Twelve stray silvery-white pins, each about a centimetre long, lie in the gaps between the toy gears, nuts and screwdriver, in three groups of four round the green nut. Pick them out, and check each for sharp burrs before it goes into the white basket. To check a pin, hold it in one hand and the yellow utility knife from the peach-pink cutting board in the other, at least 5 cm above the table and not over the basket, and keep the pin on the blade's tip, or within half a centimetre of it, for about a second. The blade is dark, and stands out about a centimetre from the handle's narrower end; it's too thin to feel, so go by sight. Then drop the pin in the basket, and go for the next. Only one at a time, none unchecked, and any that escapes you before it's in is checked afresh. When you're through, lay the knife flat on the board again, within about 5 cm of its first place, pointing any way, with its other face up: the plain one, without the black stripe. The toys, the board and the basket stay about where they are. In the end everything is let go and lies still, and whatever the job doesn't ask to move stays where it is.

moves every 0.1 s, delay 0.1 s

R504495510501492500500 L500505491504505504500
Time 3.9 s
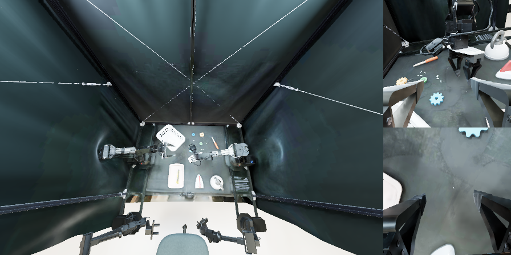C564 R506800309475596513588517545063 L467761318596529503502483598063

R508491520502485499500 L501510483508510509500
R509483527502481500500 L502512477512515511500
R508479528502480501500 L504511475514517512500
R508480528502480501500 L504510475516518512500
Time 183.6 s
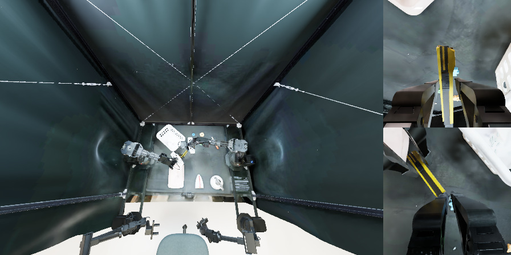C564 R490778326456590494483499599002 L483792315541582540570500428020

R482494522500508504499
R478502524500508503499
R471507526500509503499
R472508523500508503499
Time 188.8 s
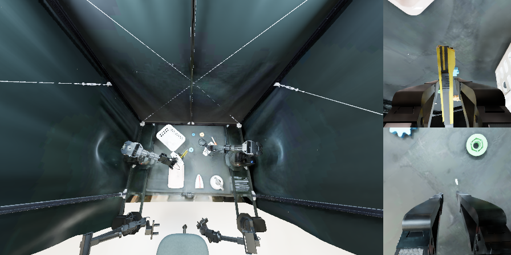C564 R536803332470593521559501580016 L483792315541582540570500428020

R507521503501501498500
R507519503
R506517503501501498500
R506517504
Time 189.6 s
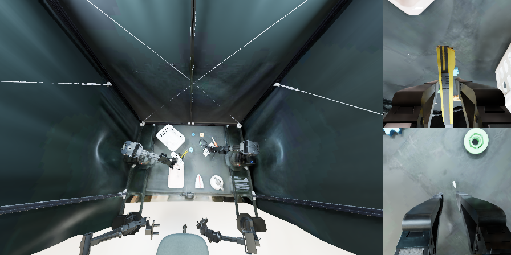C564 R537810334468592524562501579016 L483792315541582540570500428020

R506510501500499497500
R506509501500499496500
R506509500500499496500
R506509500500500496500
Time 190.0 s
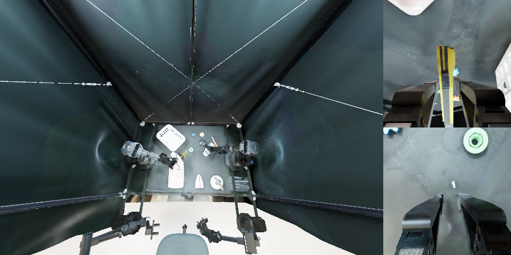C564 R537810334468592524562501579016 L483792315541582540570500428020

R504508501500499497500
R504508501500499497500
R505508501
R505509501500500497500
R505508501500500497500
R506509501500500497500
R505508501500500497500
R505509501500500497500
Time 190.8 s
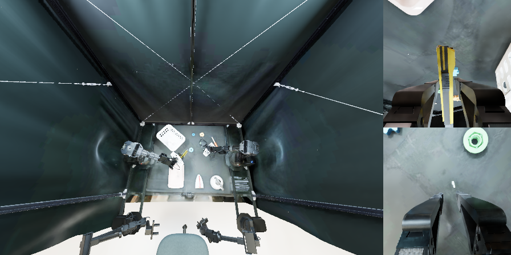C564 R537810334468592524561501579016 L483792315541582540570500428020

R505508501500500497500
R505509500500500497500
R504514504501500497500
R502520509502499498500
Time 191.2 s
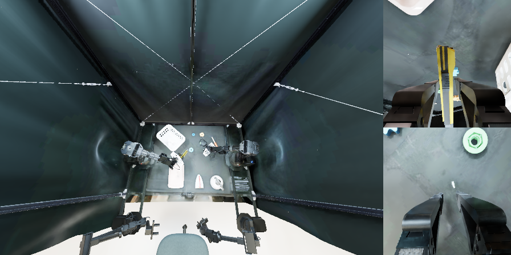C564 R537811334468591524562501579016 L483792315541582540570500428020

R502522510502499498500
R502522510502499498500
R504519506502499497500
R505517504501499497500
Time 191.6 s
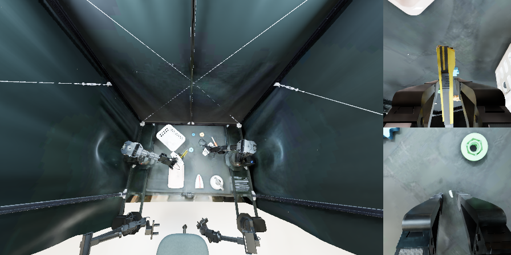C564 R535815337466590526562500579016 L483792315541582540570500428020

R507516502501499496500
R507514501500499496500
R507513501500500496484
R508512500499500496484
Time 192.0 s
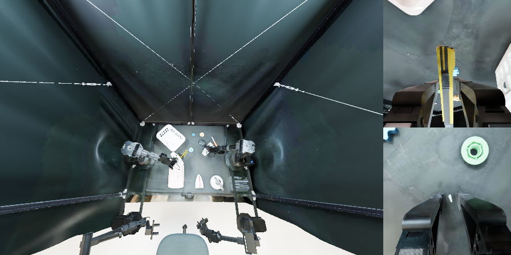C564 R535816338465589528561500579011 L483792315541582540570500428020

R509513500499500495495
R510513500500500495500
R510513500500500495500
R510513500500500495500
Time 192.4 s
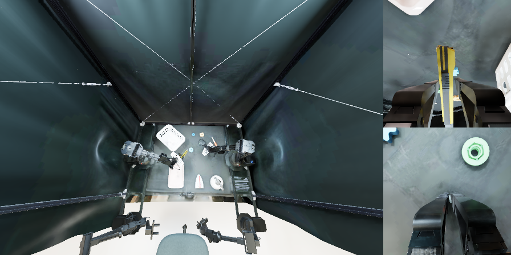C564 R534816338464589527561500579002 L483792315541582540570500428020

R508493499499498495500
R505472499499497495500
R493461498499492498500
R481461498499488500500
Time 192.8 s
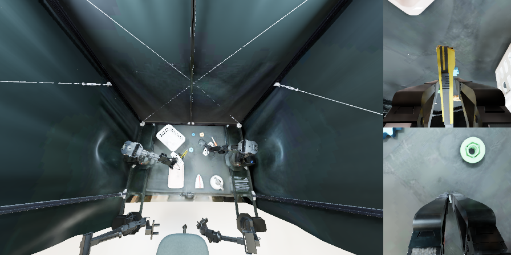C564 R536810337467591526556497583002 L483792315541582540570500428020

R476465496498484500500
R473466496498482500500
R472466497498482501500
R472467497499481501500
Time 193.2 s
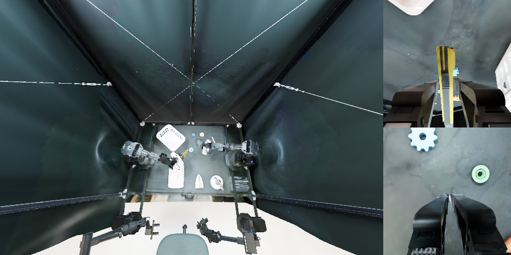C564 R528796335461591517536498593002 L483792315541582540570500428020

R469468497499481501500
R466471496499480501500
R464478496499481500500
R462483496499481500500
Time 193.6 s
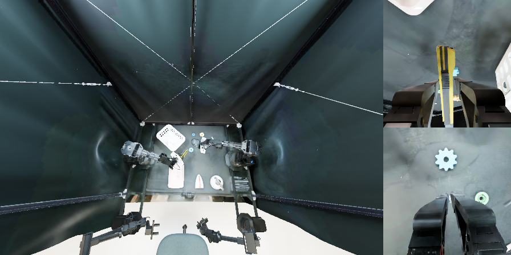C564 R517784332456590506510498599002 L483792315541582540570500428020

R472491498499488499500
R472493497499488499500
R469492496499487499500
R475494496499490499500
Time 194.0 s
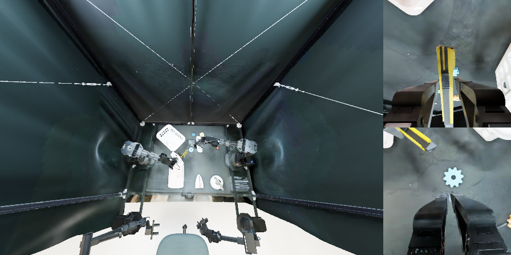C564 R507779331456590498492498600002 L483792315541582540570500428020

R477500496499494499500
R477504493499496499500
R478504492500497499500
R484504494
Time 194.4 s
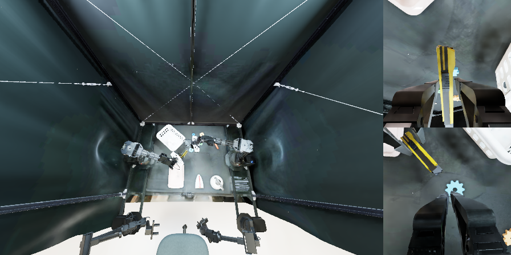C564 R499777330456590494485499599002 L483792315541582540570500428020

R487504497
R487505498
R488505497
R488505497
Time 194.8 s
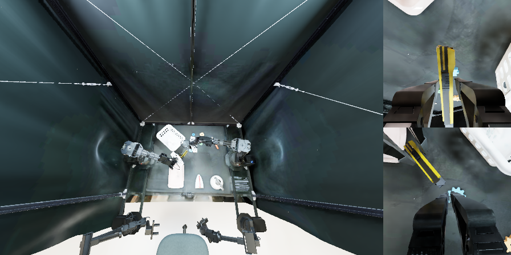C564 R495777328456590494484499599002 L483792315541582540570500428020

R489504496
R489504497
R489505497
R492505497
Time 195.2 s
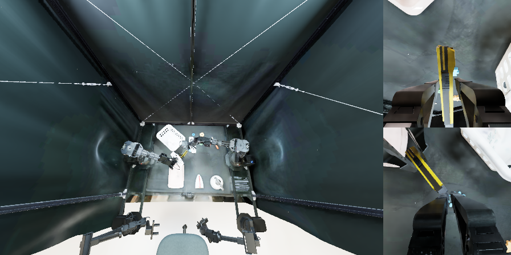C564 R492777327456590494483499599002 L483792315541582540570500428020

R495505499
R496504499
R496503499
R497504500
R497503500
R497504499
R497503500
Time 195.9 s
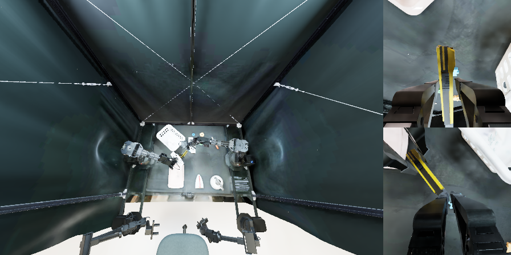C564 R491778327456590494483499599002 L483792315541582540570500428020

R498503499
R498503499
R498503499
R498504499
R498503500
R498502500
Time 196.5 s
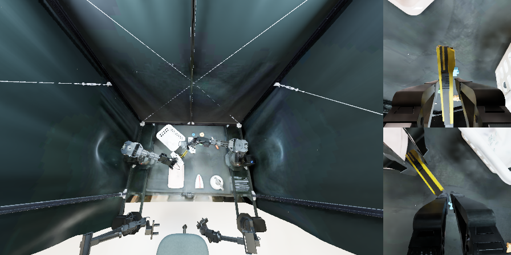C564 R491778327456590494483499599002 L483792315541582540570500428020

R499502500
hold
R499502499
R500502499
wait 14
R491497512500504502500
R481493523500508504500
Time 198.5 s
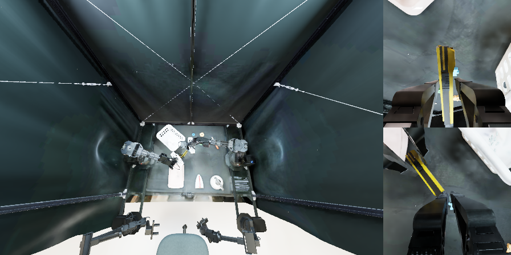C564 R490778327457590494484499599002 L483792315541582540570500428020

R483492522500507504500
R479494526500508504500
R473498529500509505500
R473500527501508505500
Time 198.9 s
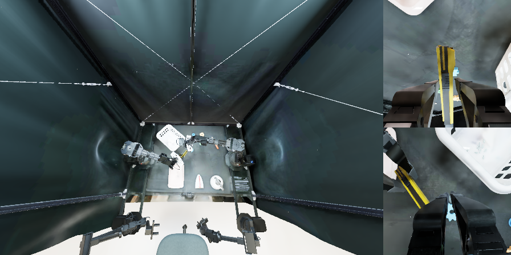C564 R484778333453588497492499600002 L483792315541582540570500428020

R473502531501508505500
R470501532501509505500
R472500530501509505500
R472501532501508505500
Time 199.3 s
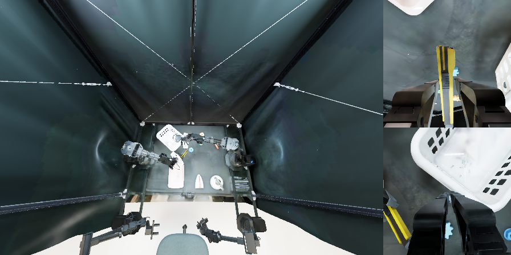C564 R474780341449586502502499600002 L483792315541582540570500428020

R473503531501507505500
R477504529501507505500
R485500521501505504500
R488500518501503503500
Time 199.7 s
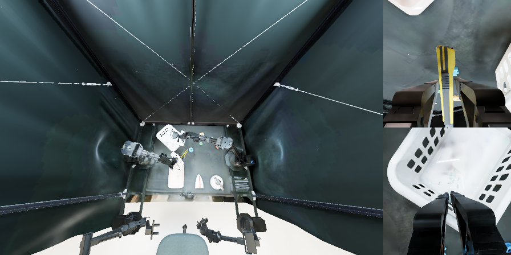C564 R465784349446584506510499599002 L483792315541582540570500428020

R489501515
R490502515
R492500515501502502500
R493498513
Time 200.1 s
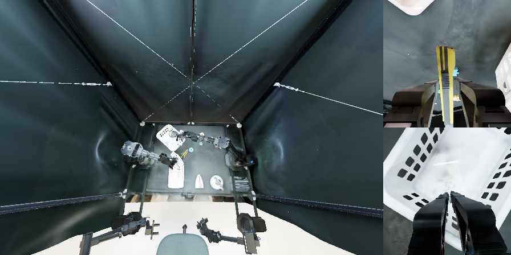C564 R462787353445584507512499599002 L483792315541582540570500428020

R495498512
R495497512
R495497512501502502500
R495498511
